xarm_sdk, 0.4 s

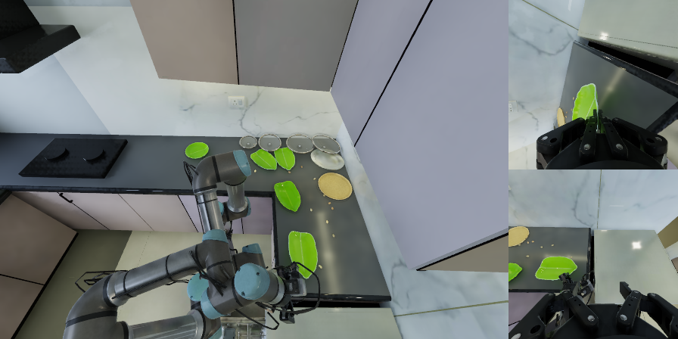R 376 -239 344, 47 1 -88, 2 -100 0, 88. L 439 -85 101, 64 42 -64, -53 -35 -77, 5. Camera 246 -344 1153, -2 64 -77, 100 3 0
right.set_servo_cartesian([376.1, -239.5, 343.7, 179.9, -27.9, 1.2])
right.set_gripper_position(850)
left.set_servo_cartesian([439.3, -84.5, 100.8, -129.8, 0.0, -56.6])
left.set_gripper_position(44)

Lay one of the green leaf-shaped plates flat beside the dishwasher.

left.set_servo_cartesian([433.7, -115.8, 99.4, -129.9, -0.1, -59.7])
left.set_gripper_position(0)
